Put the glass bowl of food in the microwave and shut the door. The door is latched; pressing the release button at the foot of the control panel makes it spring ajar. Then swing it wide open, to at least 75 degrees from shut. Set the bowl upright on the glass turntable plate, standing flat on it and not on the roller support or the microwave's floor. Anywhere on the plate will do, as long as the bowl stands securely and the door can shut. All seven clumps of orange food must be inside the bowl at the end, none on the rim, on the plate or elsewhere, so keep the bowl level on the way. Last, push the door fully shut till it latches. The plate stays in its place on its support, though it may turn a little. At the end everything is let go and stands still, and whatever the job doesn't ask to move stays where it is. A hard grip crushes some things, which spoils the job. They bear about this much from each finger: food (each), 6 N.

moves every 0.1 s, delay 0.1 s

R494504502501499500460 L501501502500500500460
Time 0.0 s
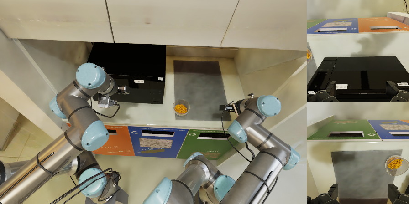C558 R606701365500588548400498505087 L461671372504588547400500509088

R489508504502499500460 L503502505500500500460
R472520511504497500460 L507506511501501500460
R457530516506496501490 L511510517
R439543523508494501460 L516515527502502500460
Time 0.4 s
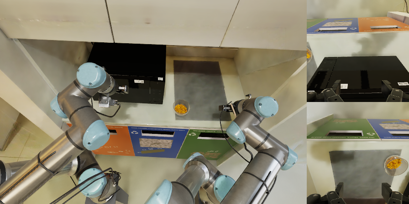C558 R603703367500587549400498504062 L461672373504588547400500509067

R426552528510492501460 L521520534503502500460
R417560531511491501460 L526524543504503499460
R411563532511490501460 L529528549504503499460
R408565532512490501468 L532530554504503499463
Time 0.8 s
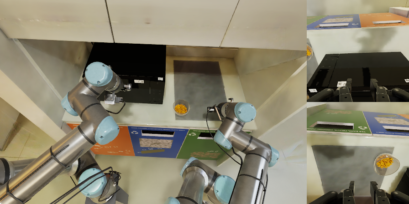C558 R587714374496583556400497497024 L466676380505587549401500511030

R407565531512490502484 L533531556504503500478
R406566531512490502492 L534532557504503500490
R406566531512490502493 L534533558505504500493
R405566531512490502500 L534533558505504499500
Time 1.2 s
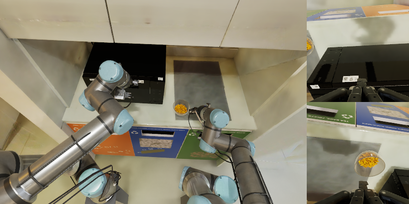C558 R566730383491577563401497489000 L474683394507585552401500513001

R405566530512490501500 L534533558505504499500
R405567530512490501500 L532531555504503499500
R406567530512491501500 L531530553504503500500
R410564534513491502500 L527525546504503500500
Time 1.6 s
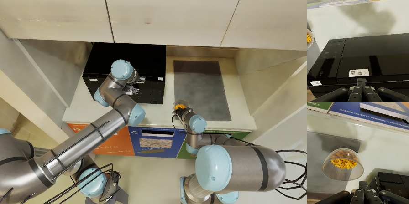C558 R543746392485571569402498480000 L483691407509583555401500516000

R414563536512491502500 L524521540503503500500
R429556543509493501500 L518516530503502500500
R442550549506495501500 L513512522
R459539547504497501500 L508507514
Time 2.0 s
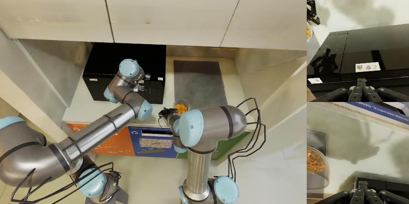C558 R523760401479564574404500473000 L489696417510581557402500519000

R472529543 L505504509
R484519534 L503502505
R491511527 L501501503
R496506521
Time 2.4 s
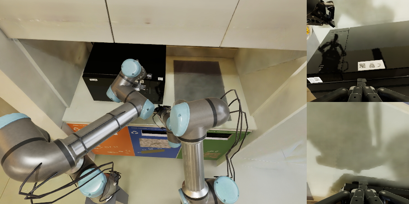C558 R516768412477562575404500471000 L490698419511581558402499519000

R498503517
R500502512
R500501508
R500501505
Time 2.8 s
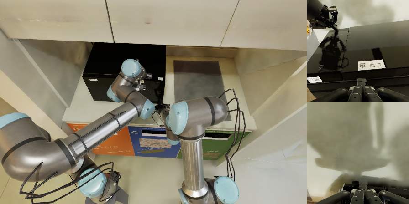C558 R515769416477561576404500471000 L491698420511581558402499519000

R500501503
R500501502
hold
hold
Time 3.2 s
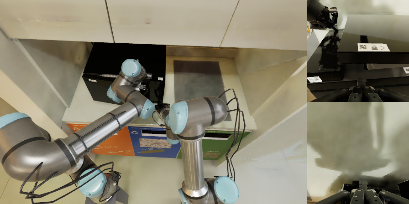C558 R515769417477561576404500471000 L490698420511581558402499519000

hold
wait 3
R502498497 L500506500
R503496494 L500512500
R506490486 L500525500
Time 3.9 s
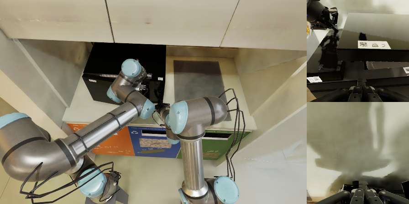C558 R515769417477561575404500471000 L491698420511581558402499519000

R508484479 L500536500
R513476467 L499534500
R516470458 L499529499
R528465456501502500540 L497519490
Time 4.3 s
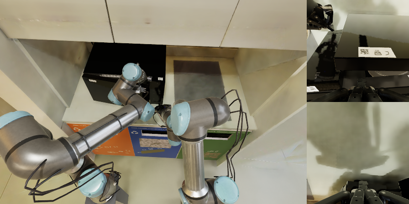C558 R517766412477562575404500471000 L491705420511581558402499519000

R538462456502504500540 L495512482
R552463469503507500540 L491507470500503500500
R562466481504510501540 L488503460500505499500
R570470492505513501528 L478502444500509499500
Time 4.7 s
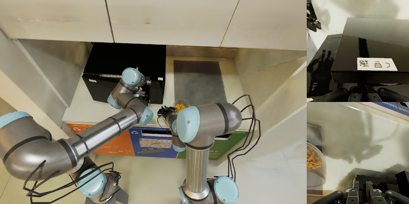C558 R526758403480561577403500474025 L489708416511581558402499520000

R575475498506514501512 L471501431500513500500
R578480501506515504505 L459501420500516500500
R580485501506516507505 L451502414500517500500
R578491500506516509500 L441502414500519500500
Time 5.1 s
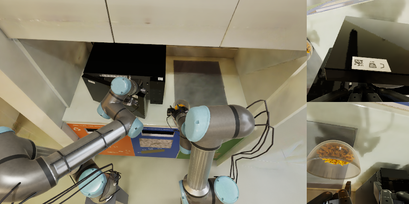C558 R543752401488557581401500485045 L482708401517581557404500529000

R576496498506516510500 L435503415500519500500
R567500497505514510500 L426503421500520500500
R559502497504512509500 L421503425500520500500
R544502497503509507500 L415503433500521500500
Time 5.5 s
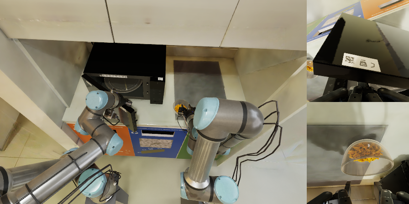C558 R562751401495552585400492498045 L466708381526581553410500543000

R533502497503507505500 L411503439500521500500
R520501498502504503500 L406502448500521500500
R511501498501502502500 L403501455500522500500
R505500499 L407500466500520499500
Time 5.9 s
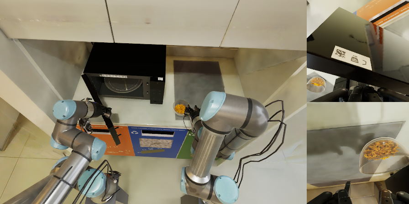C558 R571751401498550587401488504045 L444709367534581547419500559000

R502500499 L413497475501519499500
L430497484501515498500
L445497490501511498500
L464498494501507499500
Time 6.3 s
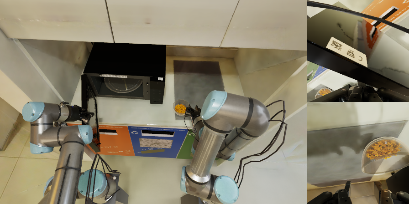C558 R572751401498550587401487505045 L423709361541582541429500571000

L479499497501504499500
L489500498
L495500499
L498500500
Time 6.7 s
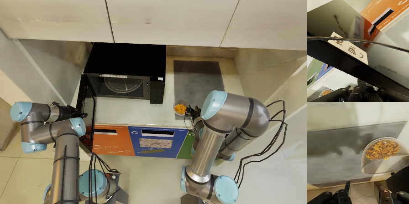C558 R572751400498550587401487505045 L416708360543581539433500574000

hold
hold
hold
hold
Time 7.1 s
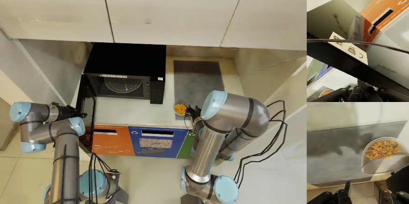C558 R572751400498550587401487505045 L416708360544581539433500574000

hold
R499503504 L501494500
R498507508 L501488500
R497515516 L496476499
R495522524 L491466498500501500500
R495526524 L473470497500502500500
R495528521 L457477495500503500500
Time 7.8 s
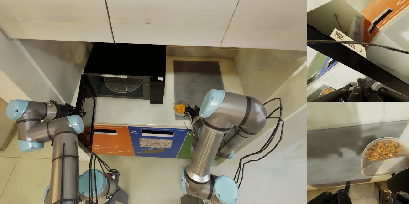C558 R571754404498550587401487505045 L415704360544581539433500574000

R496526515 L443488494500504500500
R497524510 L434496493500505500500
R498517506500501500460 L444513493500506500500
R499512504500501500460 L457527494500506500500
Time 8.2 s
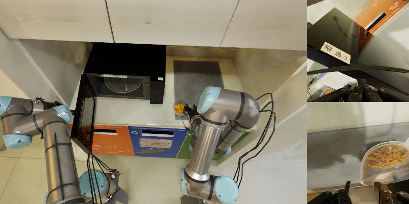C558 R570760408498550587401487505045 L403700359545581538435500576000

R499507502500500500460 L473532496500505500500
R499504501 L485533498500504500500
R500503500500500500472 L493525498
R500502500500500500488 L497516499
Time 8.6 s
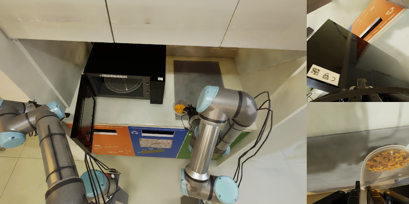C558 R570762408498550587401487505009 L395706358547581536439500579000

R500502500500500500494 L499509499
R500501500500500500494 L500505499
R500501500500500500494 L500503500
L500502500
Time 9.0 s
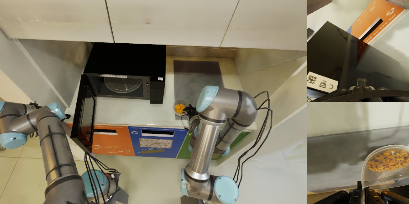C558 R570762409498549587401487505006 L394709358547581535440500580000

R499497499
R499492497
R495482491
R491472484
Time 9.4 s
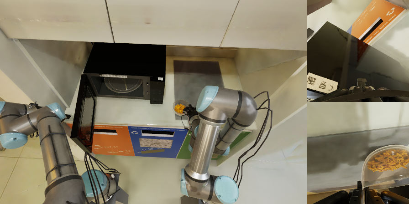C558 R570762408498549587401487505006 L394709358547581535440500580000

R478470472500503500495
R465471460500505500494
R446474457500507500495
R430477458500509500495
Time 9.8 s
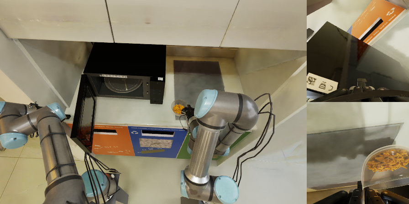C558 R565755403500550587401487507006 L394709358547581535440500580000

R417480467500509500495
R408482477500509500495
R403482486501509500495
R399483493501508500495
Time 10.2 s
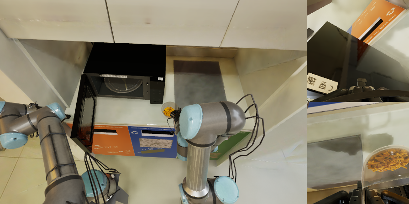C558 R546751395506551586402487514006 L394709358547581535440500580000

R398483496501508500495
R396484498501508500495
R396484500501508500495
R396485502501508500495
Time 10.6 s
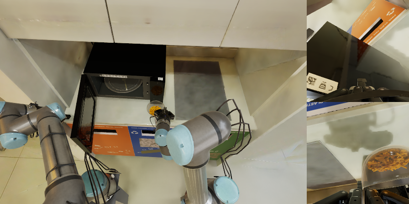C558 R522748395512550586403487521005 L394709358547581535440500580000

R398485507501508500495
R399485512501508500495
R403485519501508500495
R406485525501508500495
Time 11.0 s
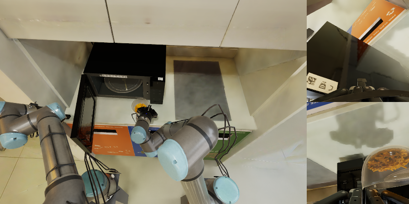C558 R497745397518550585405487528005 L394709358547581535440500580000

R411485532500508500495
R415485537500508500495
R426486536500507500495
R434488534500506500495
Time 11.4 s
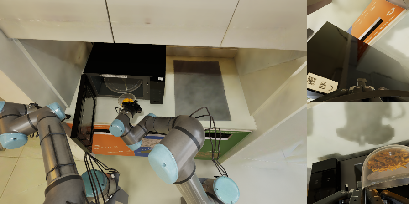C558 R475742405523550584407487534005 L394709358547581535440500580000

R450490527500505500495
R463493521500504500495
R476495513
R486497508
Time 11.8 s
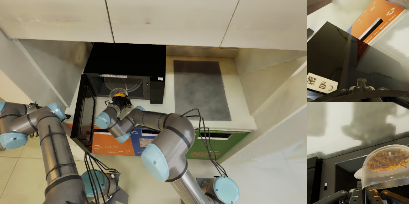C558 R462740412527550582408487538005 L394709358547581535440500580000

R493498504
R497498502
hold
hold
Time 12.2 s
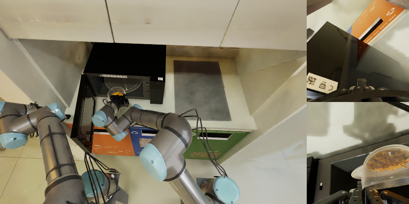C558 R460739414528550582409487539005 L394709358547581535440500580000

hold
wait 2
R501500505
R502501510
R503501524
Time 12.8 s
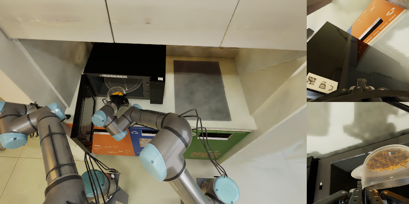C558 R460739414528550582409487539005 L394709358547581535440500580000

R504502537
R506502553
R507502564500500499495
R508503572
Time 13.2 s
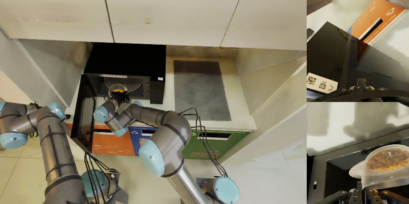C558 R461739422528550582409487539005 L394709358547581535440500580000

R508503576
R508504569
R507505562
R507507552
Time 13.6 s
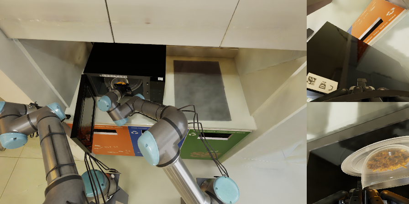C558 R463740439529550582409488539005 L394709358547581535440500580000

R506509545
R505511536
R504511529
R503511520
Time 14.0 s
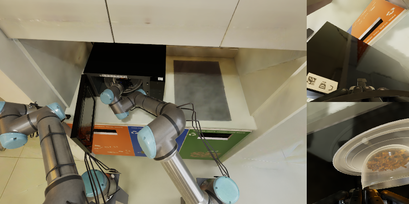C558 R464742450529550582409488539005 L394709358547581535440500580000

R502511513
R501509508
R501507504
R500504502499500500530
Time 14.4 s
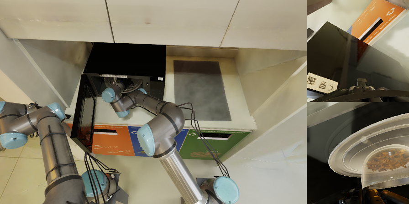C558 R465744454529550582409488539005 L394709358547581535440500580000

R500503501499500500530
R500502501499500499530
R500502501499500499530
R500502501500500500515
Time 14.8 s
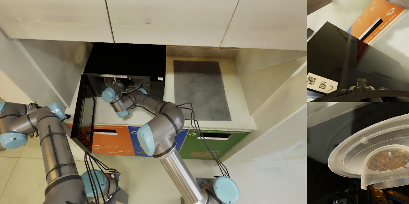C558 R465744454529550582409488539027 L394709358547581535440500580000

hold
hold
hold
hold
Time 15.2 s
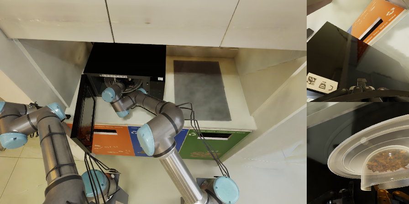C558 R465745454529550582409488539035 L394709358547581535440500580000

hold
hold
R498495494501500499500
R496491489
R493484478503500498500
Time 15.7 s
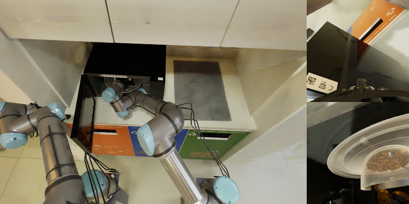C558 R465745454529550582409488539035 L394709358547581535440500580000

R489477469504499497500
R487476450502497496500
R485478434500495494500
R488480415496492493500
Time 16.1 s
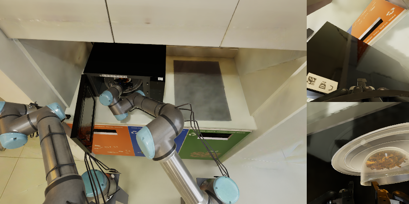C558 R462741447529547583408490538035 L394709358547581535440500580000

R492482402494490491500
R513484399493488493500
R532486400494486494500
R557489411495486497500
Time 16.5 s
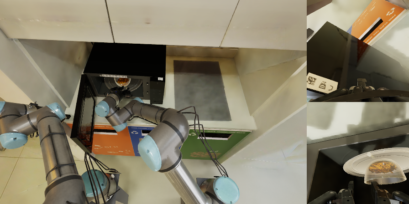C558 R461738425526549583405497531035 L394709358547581535440500580000

R576491422496485498500
R591492436496486500540
R601493447497486500540
R607494457496486500540
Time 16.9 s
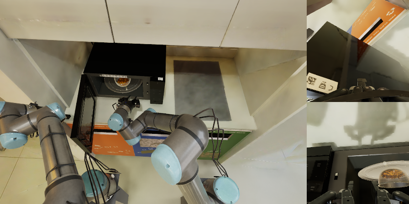C558 R476736406517552584402500520035 L394709358547581535440500580000

R610494465496487500540
R613494472496487500536
R614495478496488501519
R608495482496488501512
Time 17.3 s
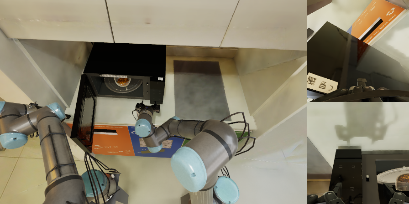C558 R503735397507556583400501508075 L394709358547581535440500580000

R601495485497489501512
R581496487498491500500
R562497490498493500500
R540497493499496500500
